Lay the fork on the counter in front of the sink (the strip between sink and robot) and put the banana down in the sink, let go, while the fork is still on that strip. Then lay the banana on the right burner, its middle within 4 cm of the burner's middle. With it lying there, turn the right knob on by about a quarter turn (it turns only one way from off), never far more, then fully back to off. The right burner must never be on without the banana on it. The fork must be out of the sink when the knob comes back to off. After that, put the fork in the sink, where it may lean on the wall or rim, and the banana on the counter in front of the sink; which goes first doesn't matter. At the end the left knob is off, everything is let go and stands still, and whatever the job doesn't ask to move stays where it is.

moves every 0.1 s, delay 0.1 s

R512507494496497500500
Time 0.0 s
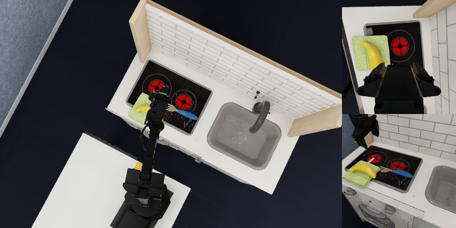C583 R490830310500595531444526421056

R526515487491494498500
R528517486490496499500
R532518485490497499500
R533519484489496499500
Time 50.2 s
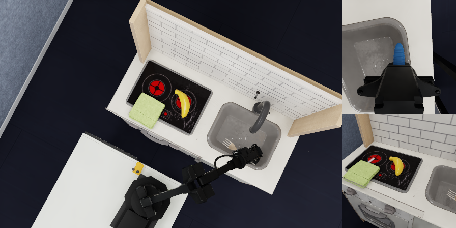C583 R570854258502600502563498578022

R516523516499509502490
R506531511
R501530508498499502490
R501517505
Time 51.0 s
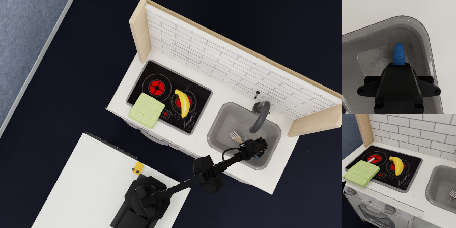C583 R576868264500600501571500571022

R499511502
R499509502
R500509502
R500508502
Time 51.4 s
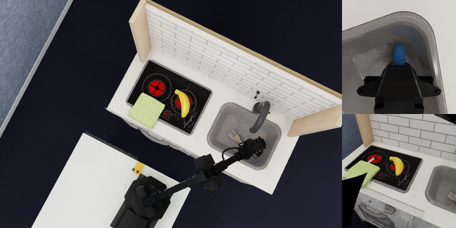C583 R576872264500600500571500571022

R498509502
R498507501
R498504501
R498503500
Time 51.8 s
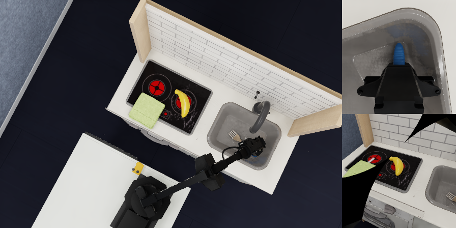C583 R576874265500600501571499571022

R498503500
R498502500
R498502499
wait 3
R499500499500500501518
R500500500500500501518
R500500500500500500513
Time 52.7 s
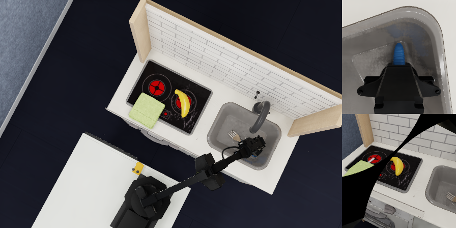C583 R576874265500600500570500571032

hold
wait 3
R497480493
R493460487
R484449488
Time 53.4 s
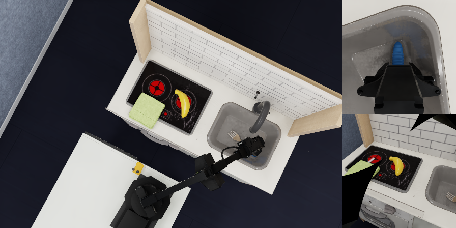C583 R574871265499600500570500571039

R479447493501501499500
R474460501501503500500
R471472509501503499500
R470480511500502500500
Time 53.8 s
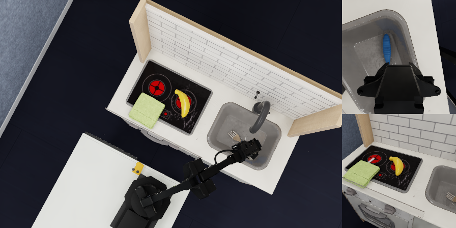C583 R566855262499600500572500569039

R469484519500502499500
R470487523501504499500
R470489524501504499500
R471491527501505499506
